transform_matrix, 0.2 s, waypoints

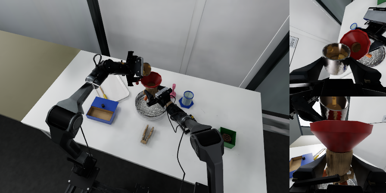R 451 107 183, 56 83 1, 83 -56 0, 64. L 462 174 301, 71 -41 -58, -69 -21 -69, 73. Camera -109 -50 928, 55 19 -82, 33 -95 -1
right matrix: -0.008 0.828 0.561 0.451 -0.011 -0.561 0.827 0.107 1.000 0.001 0.013 0.183; gripper: 0.064
left matrix: -0.159 -0.689 0.707 0.462 -0.889 -0.211 -0.406 0.174 0.428 -0.694 -0.579 0.301; gripper: 0.073

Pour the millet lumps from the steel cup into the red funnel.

right matrix: -0.003 0.827 0.563 0.451 -0.014 -0.563 0.827 0.107 1.000 -0.005 0.013 0.183; gripper: 0.052
left matrix: -0.143 -0.666 0.732 0.470 -0.892 -0.234 -0.387 0.181 0.429 -0.708 -0.560 0.307; gripper: 0.063
